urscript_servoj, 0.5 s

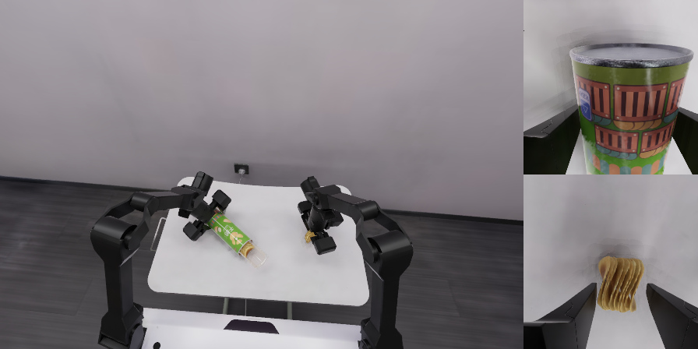R joints 19 120 75 -45 0 90, 345 -187 39, -1 -1 -100, -95 -32 1, 42. L joints -16 119 67 -21 11 -67, 387 158 31, 22 -26 -94, 72 -61 34, 65. Camera -69 -21 890, 62 2 -78, 5 -100 1
servoj([0.3332, 2.1020, 1.3065, -0.7878, 0.0034, 1.5743]) # right
rq_move(130) # right
servoj([-0.2837, 2.0737, 1.1608, -0.3621, 0.1942, -1.1672]) # left
rq_move(61) # left

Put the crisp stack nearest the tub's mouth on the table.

servoj([0.3347, 2.0499, 1.3681, -0.8977, 0.0034, 1.5763]) # right
rq_move(129) # right
rq_move(80) # left
